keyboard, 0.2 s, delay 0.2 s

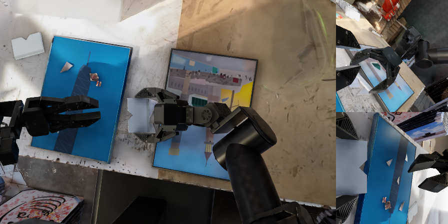R -176 809 47, -86 50 4, 3 -3 100, 94. L -257 715 54, 96 26 13, -9 70 -71, 31. Camera 850, -10 99 7, 99 10 0

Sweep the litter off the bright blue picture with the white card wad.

R> d2 r18 q11 l2 x40 L> d15 f6 s4 i6 e9 j2 x1
